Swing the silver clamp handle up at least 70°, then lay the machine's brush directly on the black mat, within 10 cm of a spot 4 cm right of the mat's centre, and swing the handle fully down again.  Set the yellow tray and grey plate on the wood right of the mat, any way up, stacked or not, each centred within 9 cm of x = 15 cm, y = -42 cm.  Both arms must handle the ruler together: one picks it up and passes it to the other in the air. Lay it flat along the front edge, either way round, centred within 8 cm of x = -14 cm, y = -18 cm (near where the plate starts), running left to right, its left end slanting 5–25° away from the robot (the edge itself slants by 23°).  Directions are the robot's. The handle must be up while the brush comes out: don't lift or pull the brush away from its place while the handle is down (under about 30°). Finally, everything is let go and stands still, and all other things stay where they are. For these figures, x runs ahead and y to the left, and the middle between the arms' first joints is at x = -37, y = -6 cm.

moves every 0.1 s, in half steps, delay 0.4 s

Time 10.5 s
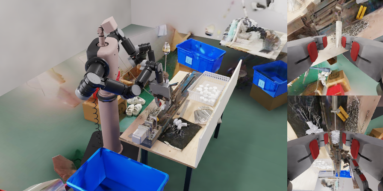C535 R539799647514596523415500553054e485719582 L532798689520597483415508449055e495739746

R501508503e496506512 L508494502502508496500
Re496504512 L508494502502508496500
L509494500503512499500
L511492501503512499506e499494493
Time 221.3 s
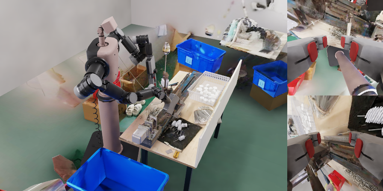C535 R574823667543573554454568444104e479733583 L521785693513598484475488404050e498732743

hold
hold
hold
hold
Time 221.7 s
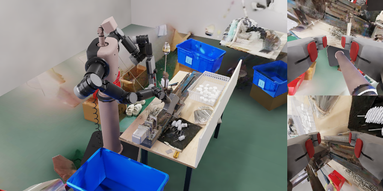C535 R574823667543573554454568444104e479733583 L521785693513598484475488404051e498732743

R502482501 L500500500500500500507
R505464503498500499500
R496448482496496495500
R485438460497492494500
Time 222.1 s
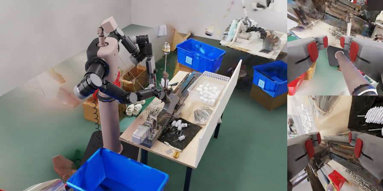C535 R574823667543573554454568444104e479733582 L521785693513598484475488404055e498732743

R484468458497494496500
R490490472e483528484 L500500500500500500506
R491500479e481528497
R490498485 L500500500500500500505
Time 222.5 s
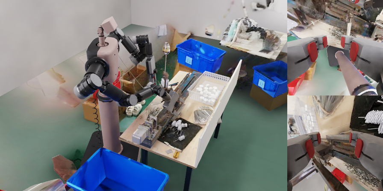C535 R572814663542573553456568441106e479736577 L521785693513598484475488404050e498732743

R491500484
R492500485
R493498487
R495500488
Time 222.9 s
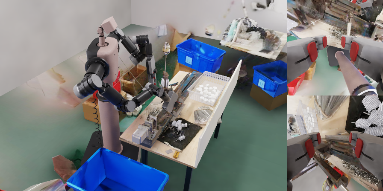C535 R570813658542573553457568441106e476741570 L521785693513598484475488404051e498732743

R497500489e491512500 L500500500500500500507
R496500491e490512502
R495500493
R497498496
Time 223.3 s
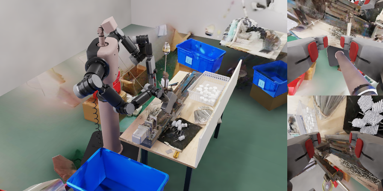C535 R568813655542573553456568441106e475743568 L521785693513598484475488404055e498732743

R498500495
R497502494 L500502500500500500505
R497504494
R498502495 L500500500500500500505
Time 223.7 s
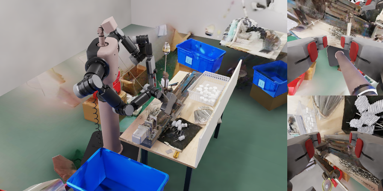C535 R567813654542574553456568441106e473745567 L521785693513598484475488404052e498732743

R497502496
R497502496
R499502497
R499502497
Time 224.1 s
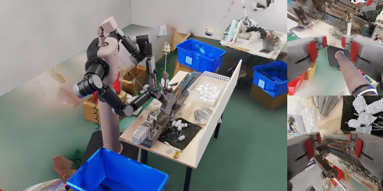C535 R566813653542574553456568441106e473746566 L521785693513598484476488404051e498732744

R497502496 L500500500500500500507
R498502495
R500502496
R499502497
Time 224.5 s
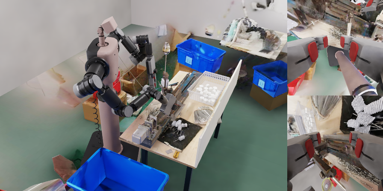C535 R566814652542574553456568441106e472746565 L521785693513598484476488404056e498732744

R497500496
R497500496 L500500500500500500506
R499502497
L500500500500500500505
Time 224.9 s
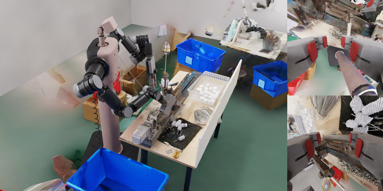C535 R565815651542574553456568441106e472747564 L521785693513598484476488404050e498732744

hold
hold
hold
hold
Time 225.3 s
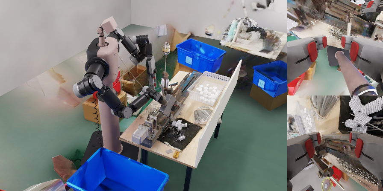C535 R565815651541574553456568441106e471747564 L521785693513598484476488404052e498732744

L500500500500500500506
hold
hold
hold
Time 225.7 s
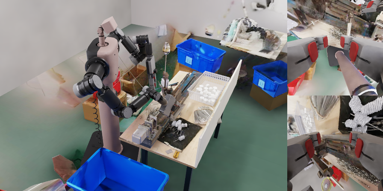C535 R565815651541574553456568441106e471747564 L521785693513598484476488404056e498732744

hold
L500500500500500500506
hold
L500500500500500500505
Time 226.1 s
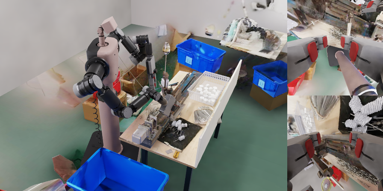C535 R565815651542574553456568441106e471747564 L521785693513598484476488404051e498732744

hold
hold
hold
hold
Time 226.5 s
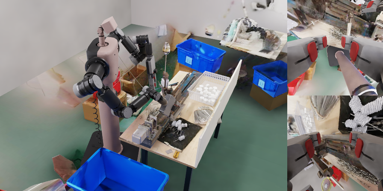C535 R565815651542574553456568441106e471747564 L521785693513598484476488404051e498732744

L500500500500500500507
hold
hold
hold
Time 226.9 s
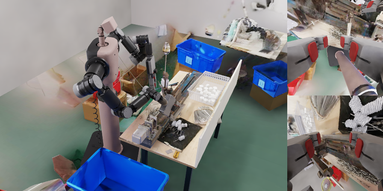C535 R565815651542574553456568441106e471747564 L521785693513598484476488404056e498732744

hold
hold
hold
L500500500500500500506
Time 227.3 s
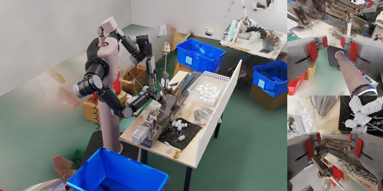C535 R565815651542574553456568441106e471747564 L521785693513598484476488404053e498732744

hold
hold
hold
hold
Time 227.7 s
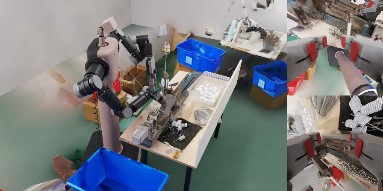C535 R565815651542574553456568441106e471747564 L521785693513598484476488404052e498732744

L500500500500500500506
hold
hold
hold
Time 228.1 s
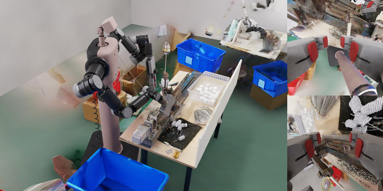C535 R565815651542574553456568441106e471747564 L521785693513598484476488404056e498732744

hold
hold
hold
L500500500500500500506
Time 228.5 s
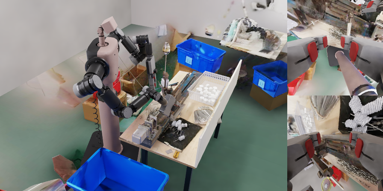C535 R565815651542574553456568441106e471747564 L521785693513598484476488404053e498732744

hold
hold
hold
hold
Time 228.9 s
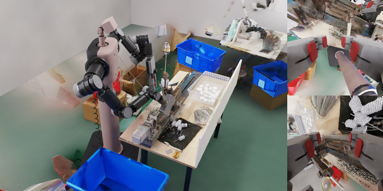C535 R565815651542574553456568441106e471747564 L521785693513598484476488404051e498732744

L500500500500500500506
hold
L500500500500500500505
hold
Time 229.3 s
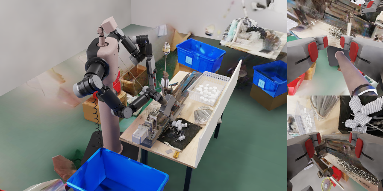C535 R565815651542574553456568441106e471747564 L521785693513598484476488404056e498732744

hold
hold
hold
L500500500500500500506
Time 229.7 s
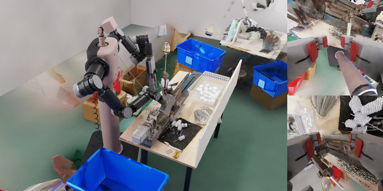C535 R565815651542574553456568441106e471747564 L521785693513598484476488404053e498732744

hold
R501502498
R504502497
R504502497
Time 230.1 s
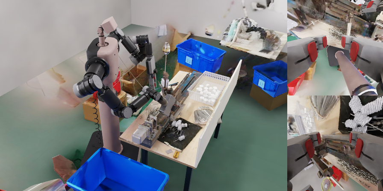C535 R565815651542574553456568441106e471747564 L521785693513598484476488404051e498732744

R504502497 L500500500500500500506
R504502500
R505502498
R505502498
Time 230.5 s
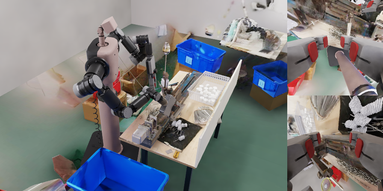C535 R566815650542574553457568440106e471747564 L521785693513598484476488404056e498732744

R504502497
R501502498
R500504500
L500500500500500500506
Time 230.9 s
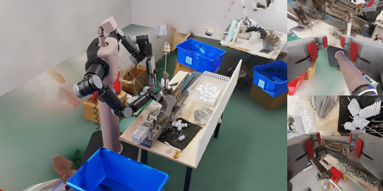C535 R567816649542574553457567440106e472746564 L521785693513598484476488404053e498732744

R500504500
R500506500
R500504500
R500504500
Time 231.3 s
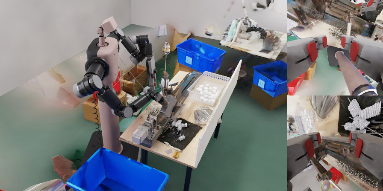C535 R567816649542574553457568440106e472746564 L521785693513598484476488404050e498732744

R502504501 L500500500500500500506
hold
R500504500
R500504500
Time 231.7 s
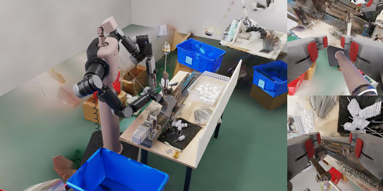C535 R567817649542574553457568440106e472746564 L521785693513598484476488404055e498732744

R500504500
R500504500 L500500500500500500505
R500504500
R500504500 L500500500500500500505
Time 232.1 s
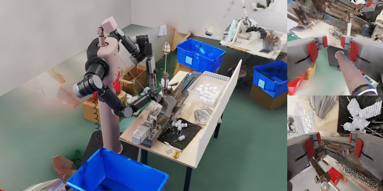C535 R567818649542574553457568440106e472746564 L521785693513598484476488404052e498732744

hold
hold
hold
hold
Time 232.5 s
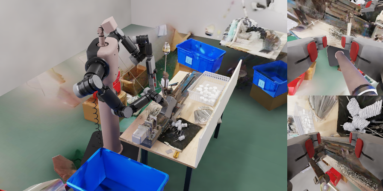C535 R567818649542574553457568440106e472747564 L521785693513598484476488404051e498732744

L500500500500500500507
hold
hold
hold
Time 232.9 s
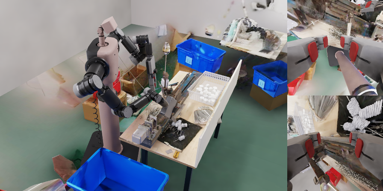C535 R567818649542574553457568440106e472747564 L521785693513598484476488404055e498732744

hold
L500500500500500500506
hold
hold
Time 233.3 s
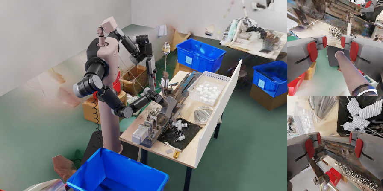C535 R567818649542574553457568440106e472747564 L521785693513598484476488404050e498732744

hold
hold
L500500500500500500505
hold
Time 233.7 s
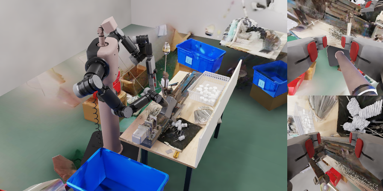C535 R567818649542574553457568440106e472747564 L521785693513598484476488404052e498732744

L500500500500500500505
hold
hold
hold
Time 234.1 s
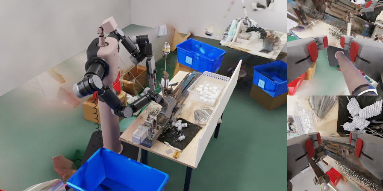C535 R567818649542574553457568440106e472747564 L521785693513598484476488404056e498732744

hold
L500500500500500500507
hold
hold
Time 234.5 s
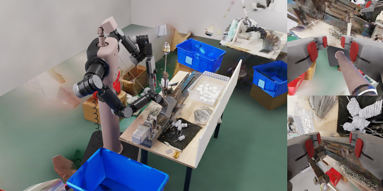C535 R567818649542574553457568440106e472747564 L521785693513598484476488404049e498732744

hold
hold
hold
hold
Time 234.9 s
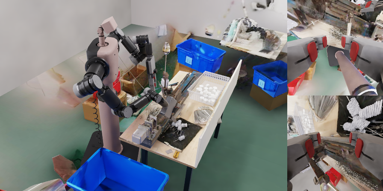C535 R567818649542574553457568440106e472747564 L521785693513598484476488404053e498732744

L500500500500500500506
hold
hold
hold
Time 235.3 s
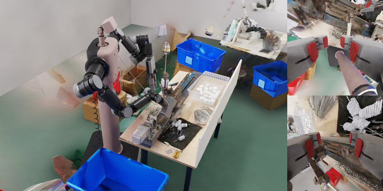C535 R567818649542574553457568440106e472747564 L521785693513598484476488404056e498732744

hold
L500500500500500500506
hold
hold
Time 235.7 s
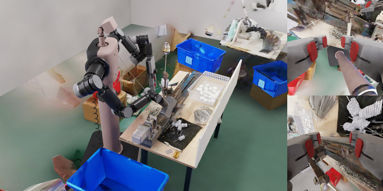C535 R567818649542574553457568440106e472747564 L521785693513598484476488404050e498732744

hold
hold
L500498500500500500505
hold
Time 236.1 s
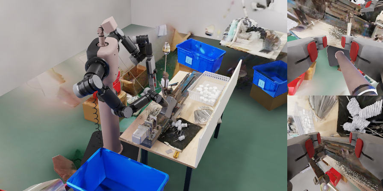C535 R567818649542574553457568440106e472747564 L521785693513598484476488404052e498732744

L500500500500500500505
R501500503
R503500504
R503500504
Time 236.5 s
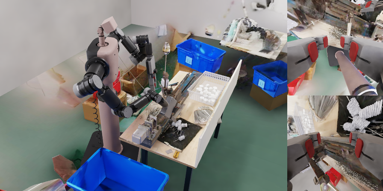C535 R567818649542574553457568440106e472747565 L521785693513598484476488404056e498732744

R502500505
R502500505 L500500500500500500507
R503500504
R503498504
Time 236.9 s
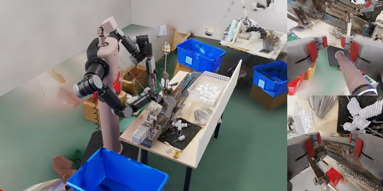C535 R568819650542574553457568440106e472746565 L521785693513598484476488404049e498732744

R503498504
R503500504
R503500504 L500500500500500500506
R503500506
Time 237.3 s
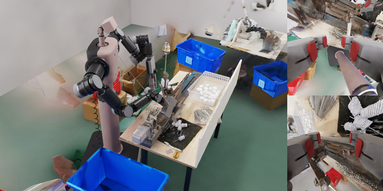C535 R568819650542574553457568440106e472746566 L521785693513598484476488404053e498732744

R503500506
R503500504
R503500504
R502500505
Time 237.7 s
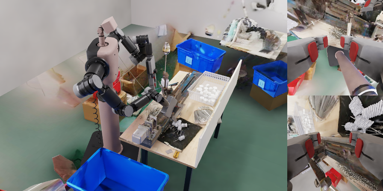C535 R569819651542574553457568440106e473745566 L521785693513598484476488404056e498732744

R503500504
R503500504 L500500500500500500506
R503500504
R503498504
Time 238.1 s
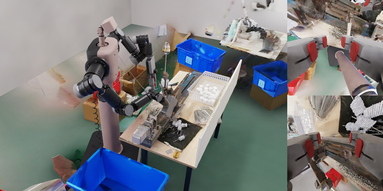C535 R569818652542574553457568440106e473745567 L521785693513598484476488404049e498732744

R503500504
R503500504
R502500505 L500500500500500500506
R502500505
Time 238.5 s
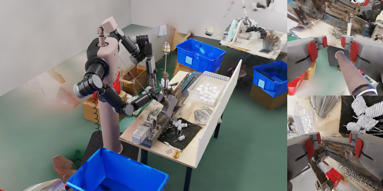C535 R570819653542574553457568440106e474744568 L521785693513598484476488404054e498732744

R503500504 L500500500500500500505
R503500504
R503500504
R503500504
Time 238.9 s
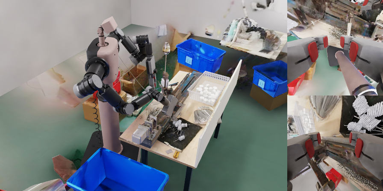C535 R570818654542574553457568440106e474744569 L521785693513598484476488404055e498732744

R502500505
R503500506 L500500500500500500506
R504500505
R503500504
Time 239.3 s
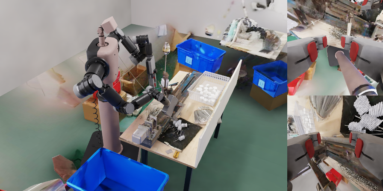C535 R571819654542574553457568440106e475743570 L521785693513598484476488404049e498732744

hold
hold
L500500500500500500506
hold
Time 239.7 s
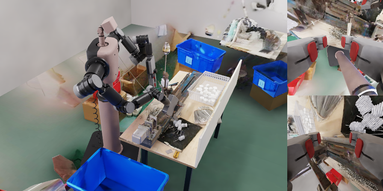C535 R571818655542574553457568440106e475742571 L521785693513598484476488404053e498732744

L500500500500500500505
hold
hold
hold
